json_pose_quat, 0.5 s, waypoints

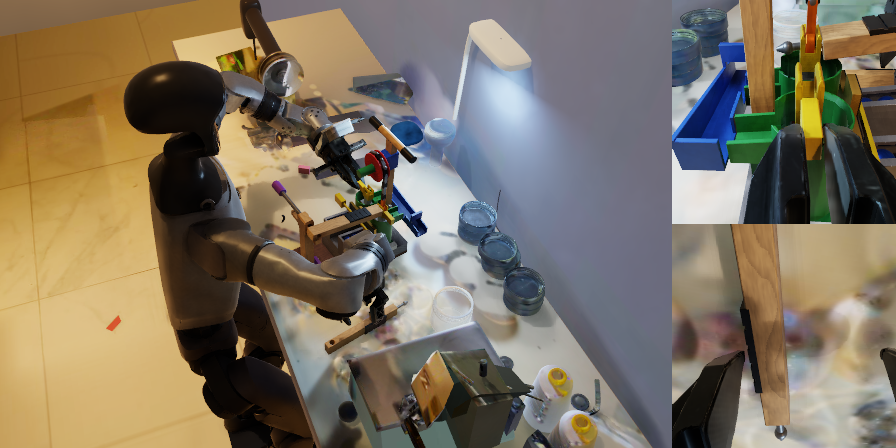R 238 -147 34, 10 2 -100, -20 98 0, 59. L 306 77 121, 22 -95 -21, -97 -23 1, 8. Camera -43 -771 1028, 22 63 -75, 94 -33 0
{"right": {"position": [0.238, -0.147, 0.034], "rotation": [0.049, -0.101, 0.994, 0.005], "gripper": 0.059}, "left": {"position": [0.306, 0.077, 0.121], "rotation": [0.392, 0.611, -0.482, 0.491], "gripper": 0.008}}

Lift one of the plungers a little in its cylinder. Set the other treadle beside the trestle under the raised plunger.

{"right": {"position": [0.241, -0.157, 0.034], "gripper": 0.060}, "left": {"gripper": 0.000}}
